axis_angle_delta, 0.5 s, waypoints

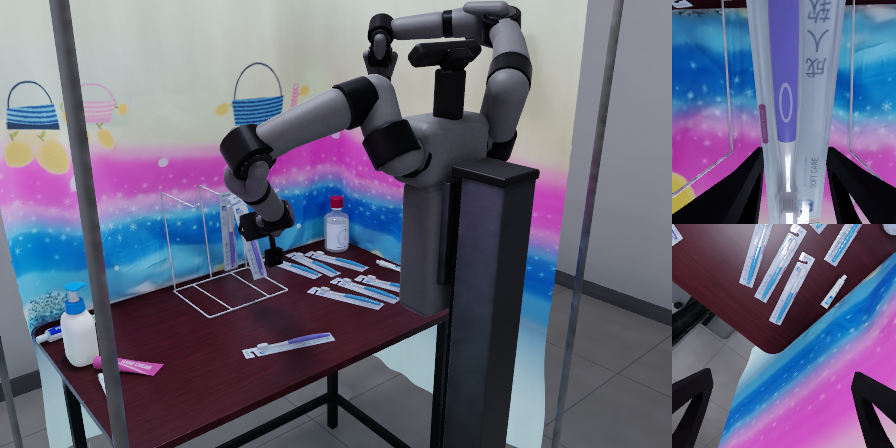R 361 -169 472, 4 0 -100, 67 -74 2, 89. L 477 170 237, 90 -5 -43, 4 100 -1, 40. Camera -844 991 811, 72 -61 -34, -65 -76 0

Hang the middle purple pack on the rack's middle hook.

left position: 0.9 0.0 -0.5; rotation: -0.09 -0.97 -0.21 1.8; gripper: 3.5
